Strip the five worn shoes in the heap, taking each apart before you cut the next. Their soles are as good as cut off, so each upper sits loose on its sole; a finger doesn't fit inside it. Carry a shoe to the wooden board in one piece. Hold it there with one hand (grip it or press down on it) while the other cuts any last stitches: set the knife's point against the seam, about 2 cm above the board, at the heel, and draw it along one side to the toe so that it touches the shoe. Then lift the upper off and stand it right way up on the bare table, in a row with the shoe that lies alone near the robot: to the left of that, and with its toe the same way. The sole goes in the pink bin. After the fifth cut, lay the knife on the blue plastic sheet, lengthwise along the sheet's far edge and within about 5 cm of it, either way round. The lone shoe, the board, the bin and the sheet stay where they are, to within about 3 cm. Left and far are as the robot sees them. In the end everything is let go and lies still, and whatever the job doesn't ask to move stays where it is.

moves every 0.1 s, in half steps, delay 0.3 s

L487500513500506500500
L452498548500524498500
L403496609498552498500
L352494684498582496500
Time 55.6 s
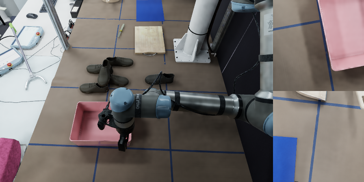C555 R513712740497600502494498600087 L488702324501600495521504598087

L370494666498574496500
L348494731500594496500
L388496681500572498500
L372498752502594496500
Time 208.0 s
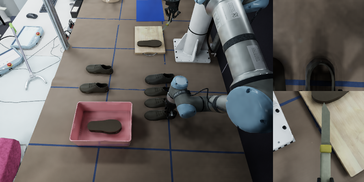C555 R567737592487597478413500550017 L545755384493600499501500400059

L500458502
L500464500500500500523
L500472500500500500523
L498480500500500500523
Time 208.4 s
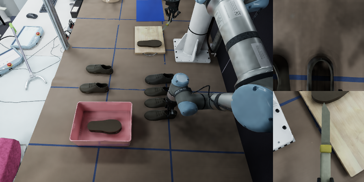C555 R567737592487597478413500550017 L545749384493600499502499400059

L498488502500500500523
L498492502500500500513
L500494502
L500496502
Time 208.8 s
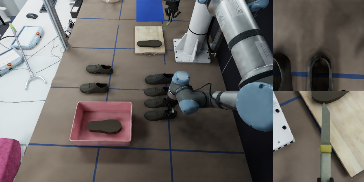C555 R567737592487597478413500550017 L545746384493600499502499400083

hold
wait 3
L498500504
L494502521502492500500
L488504543502480500500
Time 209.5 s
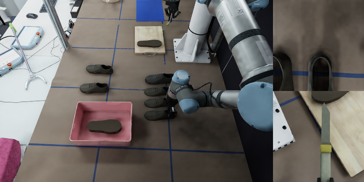C555 R567737592487597478413500550017 L545746384493600499502499400082

L481504574502466498500
L475502605502450498500
L470496631502438498500
L465488652502426498500
L465476666502416498500
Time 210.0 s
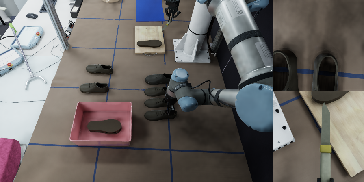C555 R567737592487597478413500550017 L544746390494600499511500401082

L464464676502410498500
L466450678502406498500
L470438675502404498500
L473428667502404498500
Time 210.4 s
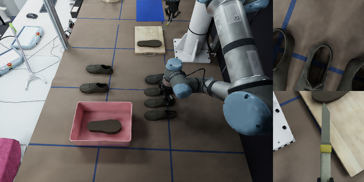C555 R567737592487597478413500550017 L540745408495600498541500409082

L478420655502406500500
L482416640502412500500
L487418622500420500500
L491424601500430500500
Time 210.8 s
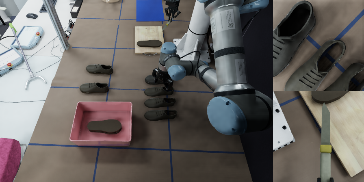C555 R567737592487597478413500550017 L536737428497600497573500432082

L493436581500444500500
L495452559500458500500
L497468538500472500500
L498480522500484500500
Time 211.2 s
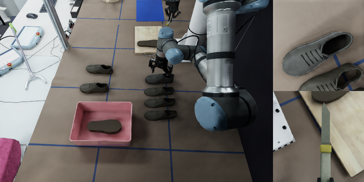C555 R567737592487597478413500550017 L534728442498600496591500459082

L499490512500492500500
L499494508
L501498506
L500498504
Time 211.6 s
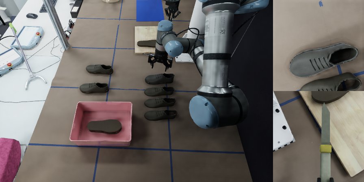C555 R567737592487597478413500550017 L534724446499600495595500469082

hold
L498502504
L497506508502494500500
L493514517502488500500
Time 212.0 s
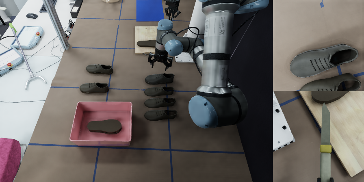C555 R567737592487597478413500550017 L534724446499600495595500470082

L488524527502480500500
L483534538500470500500
L480544550500462502500
L475550562500454502500
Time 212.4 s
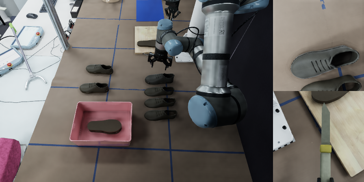C555 R567737592487597478413500550017 L534724448499600496596500473082

L475558575500446502500
L472562587500440502500
L469566599502434502500
L468566611502428502500
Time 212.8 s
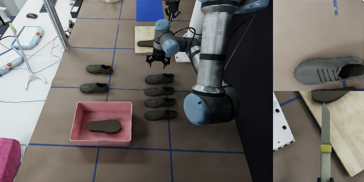C555 R567737592487597478413500550017 L531729455499600496599501489082

L467566621502424502500
L466564632502420502500
L466560640502416502500
L469556645502414502500
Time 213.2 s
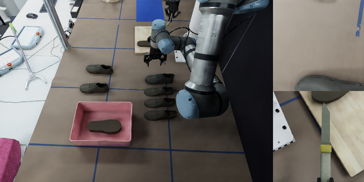C555 R567737592487597478413500550017 L527737467499600497598501518082

L471552651502412500500
L474546657502412500500
L476538659502412500500
L478532661502414500500
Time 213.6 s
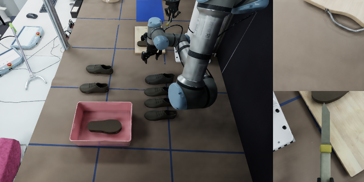C555 R567737592487597478413500550017 L523743484499600498586502551082

L480524658500414500500
L484518656500418500500
L486512652500420500500
L489506644500424500500
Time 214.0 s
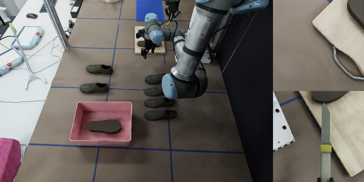C555 R567737592487597478413500550017 L520748503500600499562501578082

L492502635502430500500
L493498625502436500500
L496496611502442500500
L497494599500450500500
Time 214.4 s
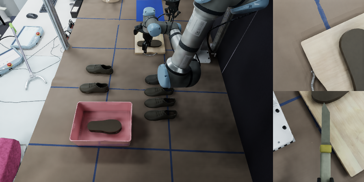C555 R567737592487597478413500550017 L518748521500600499533501594082

L499494582500458500500
L500496566500466500500
L500498546500476500500
L501500528500484500500
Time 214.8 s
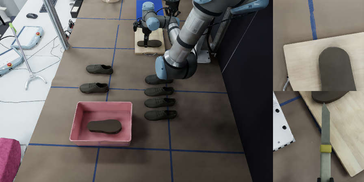C555 R567737592487597478413500550017 L518747535500600500510500599082

L501502516500492500500
L503504508
L502504504
L502504502
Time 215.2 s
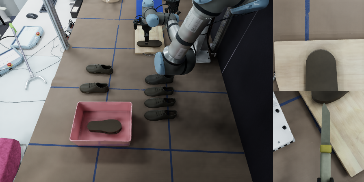C555 R567737592487597478413500550017 L517747540500600500500500600082

L502504500
hold
hold
hold
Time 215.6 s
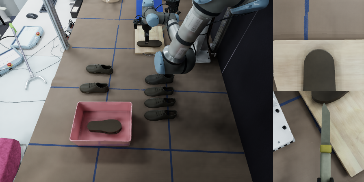C555 R567737592487597478413500550017 L518747541500600500500500600082

hold
L498512498
L498524498
L498534498
L498540496
L500538496
L500534496
L500526498
L500520498
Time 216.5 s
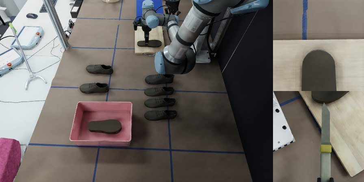C555 R567737592487597478413500550017 L517751541500600501500499600082

L500514498
L500510498
L500506498500498500460
L500504498500498500460
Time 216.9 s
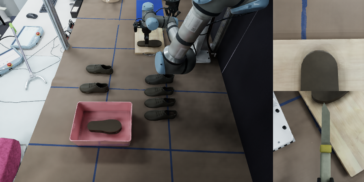C555 R567737592487597478413500550017 L517754541500600500500500600082

L500502498500498500460
hold
L500500498498500500460
L500500498498500500460
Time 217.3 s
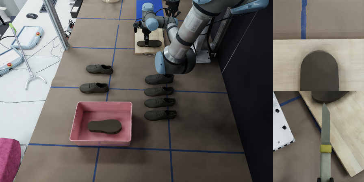C555 R567737592487597478413500550017 L517755541500600501500499600072

L501482494498500500460
L502472496498500500460
L502460498
L500452500
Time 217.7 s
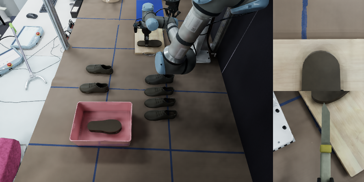C555 R567737592487597478413500550017 L518754540500600500499500600063

L500448500
L496446500
L498456500
L496468502
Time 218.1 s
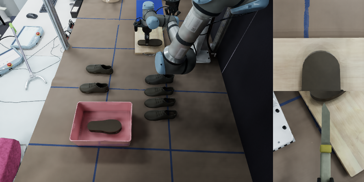C555 R567737592487597478413500550017 L518750540500600499499501600063

L496478502
L496486504
L496490504
L498490504
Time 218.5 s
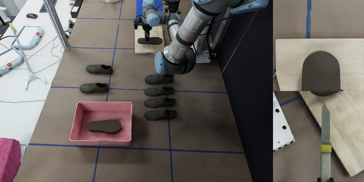C555 R567737592487597478413500550017 L518746540500600499499501600063

L498492504
L498494502
hold
hold
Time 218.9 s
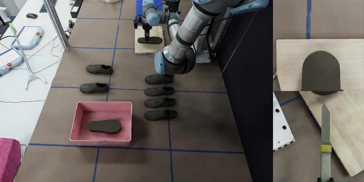C555 R567737592487597478413500550017 L518745540500600499499501600063

hold
hold
hold
L482502482
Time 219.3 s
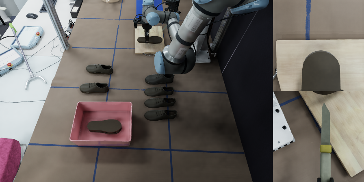C555 R567737592487597478413500550017 L518745540500600500499500600063

L435500430496502500490
L368494349492504501490
L297480249488504501490
L321480275490504501490
L368482325492502501490
L345462269492502499490
L385468320
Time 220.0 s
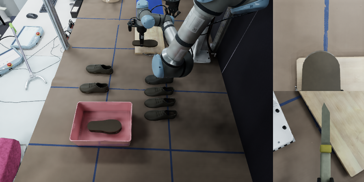C555 R567737592487597478413500550017 L501744521499600497501503600063

L340438221494502499490
L377448272
L410458323
L395430252498500498490
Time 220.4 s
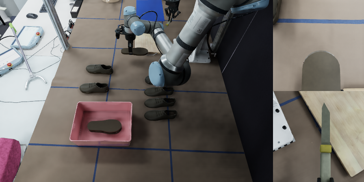C555 R567737592487597478413500550017 L484740498500600494502506600063

L422444304
L404406211502500498490
L429424269
L431394207506498497490
